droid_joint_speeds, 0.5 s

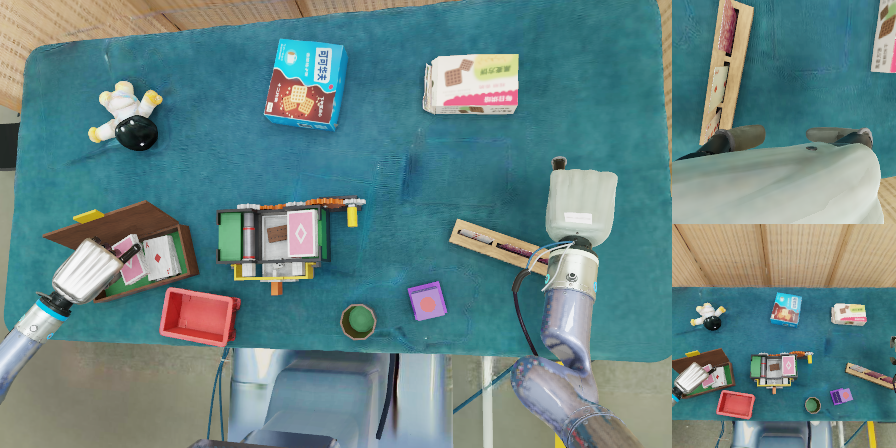R joints 42 -56 3 -96 -29 54 -34, 453 -459 158, 15 6 -99, 99 -9 14, 39, tips -6 95 117, -20 136 140, -25 92 89, -46 87 89, -60 89 72. L joints -21 -69 -3 -78 107 61 20, 351 330 99, 0 -24 -97, 69 -70 17, 60, tips 30 88 123, 48 146 135, 43 85 81, 56 87 66, 71 88 55. Camera 342 -253 906, 10 19 -98, 1 -98 -19

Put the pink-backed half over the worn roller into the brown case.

[0.00, 0.00, 0.00, 0.00, 0.00, 0.00, 0.00, 0.55, 0.000, 0.000, 0.000, 0.000, 0.000, 0.000, 0.000, 0.000, 0.000, 0.000, 0.000, 0.000, 0.000, 0.000, 0.000, -0.06, 0.09, 0.17, 0.30, 0.23, 0.10, -0.26, 0.57, 0.000, 0.000, 0.000, 0.000, 0.000, 0.000, 0.000, 0.000, 0.000, 0.000, 0.000, 0.000, 0.000, 0.000, 0.000]
